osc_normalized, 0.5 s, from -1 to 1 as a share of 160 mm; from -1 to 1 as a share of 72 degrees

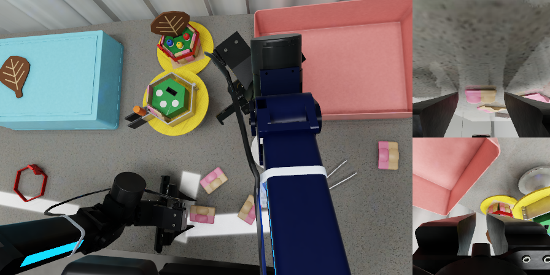R 503 -174 180, 48 27 -83, -58 81 -7, 14. L 231 -23 12, -5 -72 -69, 100 -7 0, 59. Camera 322 -210 726, 13 21 -97, 3 -98 -21

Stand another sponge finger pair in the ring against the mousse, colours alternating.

[0.027, -0.073, -0.043, -0.007, -0.001, -0.019, 0.68, 0.000, 0.000, 0.000, 0.000, 0.000, 0.000, -0.43]
